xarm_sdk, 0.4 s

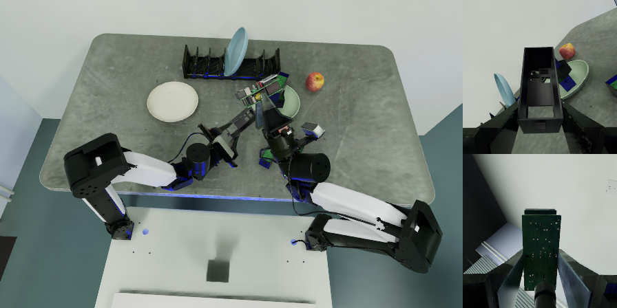R 212 -84 429, 62 47 63, 62 20 -76, 35. L 290 -23 173, 85 -52 -10, -46 -63 -63, 40. Camera -187 -29 920, 47 1 -89, 5 -100 2
right.set_servo_cartesian([211.6, -83.7, 429.1, -50.6, -9.7, -60.4])
right.set_gripper_position(335)
left.set_servo_cartesian([290.5, -22.7, 173.1, -99.2, -50.4, -114.2])
left.set_gripper_position(390)

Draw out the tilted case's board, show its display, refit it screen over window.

right.set_servo_cartesian([168.6, -117.4, 474.0, -37.3, -8.8, -59.5])
right.set_gripper_position(0)
left.set_servo_cartesian([276.6, -40.9, 130.9, -125.9, -61.8, -89.2])
left.set_gripper_position(0)
